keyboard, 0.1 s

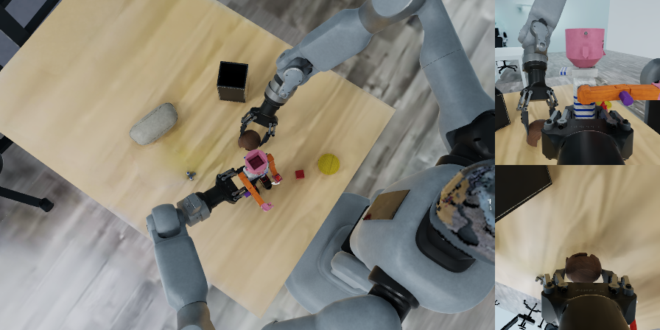R -9 1311 382, -41 76 -50, 91 27 -32, 67. L 7 1201 257, 79 27 54, 57 -1 -82, 38. Camera 1356, -1 97 22, 100 1 0

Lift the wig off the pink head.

R> f4 s1 x6 L> x38
